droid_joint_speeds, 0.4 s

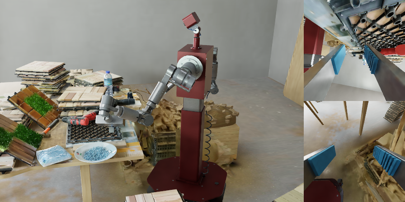R joints 92 -75 63 103 -11 -59 -143, 392 -378 -54, 72 -1 -70, -2 -100 -2, 74. L joints -114 -59 51 -78 -72 129 -98, 330 483 95, 21 -79 -57, 97 26 -1, 37. Torso joints 83. Base. Camera -432 2032 868, 31 -89 -34, -94 -33 0

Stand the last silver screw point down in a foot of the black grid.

[0.00, 0.00, 0.00, 0.00, 0.00, 0.00, 0.00, 0.00, 0.03, 0.15, 0.05, 0.04, -0.17, -0.03, -0.04, 0.50, 0.000, 0.000, 0.000, 0.000]
